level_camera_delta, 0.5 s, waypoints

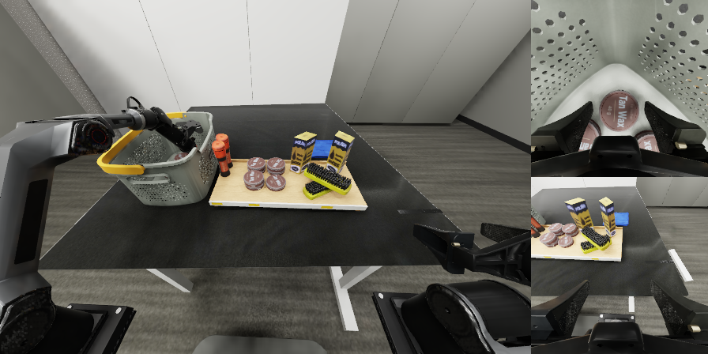R 309 237 124, -1 63 78, 100 -1 2, 106. L -299 405 577, 31 89 33, 74 -1 -67, 89. Camera 439, -1 68 73, 100 1 0

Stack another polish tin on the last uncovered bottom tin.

R500500500500500500500 L500509499499500500501
